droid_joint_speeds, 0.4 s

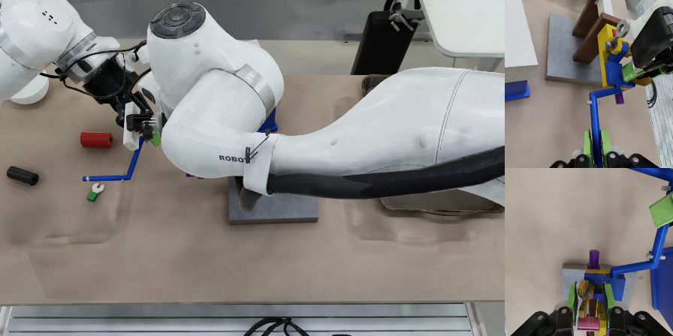R joints 16 17 39 -99 -13 112 -37, 405 71 171, 4 -1 -100, 99 12 3, 32. L joints -24 11 16 -112 -43 96 85, 475 169 154, -38 -60 -70, -86 -5 51, 10. Camera -13 -7 858, 51 -2 -86, -1 -100 2

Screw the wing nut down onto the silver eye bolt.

[0.00, 0.01, 0.00, 0.03, 0.01, -0.03, 0.00, 0.73, 0.00, 0.00, 0.00, 0.00, 0.00, 0.00, 0.00, 1.00]
